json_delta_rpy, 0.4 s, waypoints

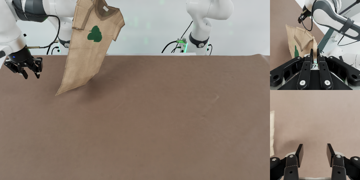R 466 -444 204, 0 0 -100, 4 -100 -1, 46. L 332 -155 521, -2 -72 -69, -67 -50 55, 11. Camera 1050 -41 877, -60 3 -80, 3 100 2

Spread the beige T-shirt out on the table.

{"right": {"position": {"x": 0.1, "y": 0.0, "z": -0.1}, "rotation": {"roll": -0.3, "pitch": 0.1, "yaw": 0.2}}, "left": {"position": {"x": 26.1, "y": 54.9, "z": -26.0}, "rotation": {"roll": -2.5, "pitch": 1.8, "yaw": -0.7}, "grip": 0.00}}
